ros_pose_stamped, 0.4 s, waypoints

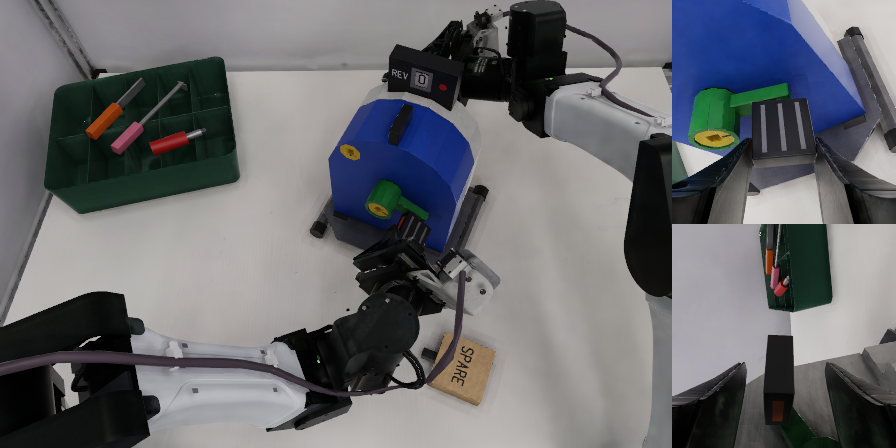R 524 -33 170, 38 89 -26, -6 -26 -96, 59. L 292 -42 141, 90 -40 -14, -40 -70 -59, 41. Camera -3 6 703, 50 7 -86, 4 -100 -5
right_pose: {position: {x: 0.5244, y: -0.0331, z: 0.1702}, orientation: {x: -0.782, y: 0.140, z: -0.135, w: 0.592}}
right_gripper: {position: 0.0587}
left_pose: {position: {x: 0.2922, y: -0.0418, z: 0.1410}, orientation: {x: -0.652, y: 0.382, z: -0.651, w: 0.073}}
left_gripper: {position: 0.0413}

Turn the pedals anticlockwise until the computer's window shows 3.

right_pose: {position: {x: 0.5289, y: -0.0353, z: 0.1721}, orientation: {x: -0.777, y: 0.161, z: -0.127, w: 0.595}}
right_gripper: {position: 0.0601}
left_pose: {position: {x: 0.2923, y: -0.0416, z: 0.1402}, orientation: {x: -0.652, y: 0.382, z: -0.650, w: 0.074}}
left_gripper: {position: 0.0000}
